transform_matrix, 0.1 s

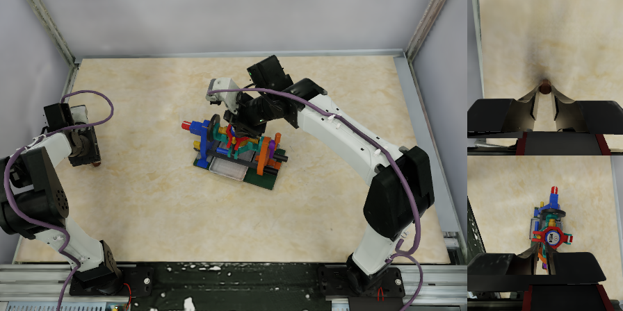R 325 -13 197, 21 66 -72, 97 -22 9, 14. L 345 415 27, 49 11 -86, 23 -97 1, 25. Camera -167 -35 953, 49 4 -87, 1 -100 -4
right matrix: 0.098 0.972 0.212 0.325 0.716 -0.217 0.664 -0.013 0.691 0.087 -0.717 0.197; gripper: 0.014
left matrix: 0.841 0.231 0.490 0.345 0.203 -0.973 0.110 0.415 0.502 0.007 -0.865 0.027; gripper: 0.025

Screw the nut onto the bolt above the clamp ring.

right matrix: -0.014 0.956 0.293 0.329 0.739 -0.187 0.647 -0.017 0.673 0.226 -0.704 0.198
left matrix: 0.840 0.231 0.491 0.345 0.203 -0.973 0.110 0.415 0.503 0.007 -0.864 0.027; gripper: 0.000
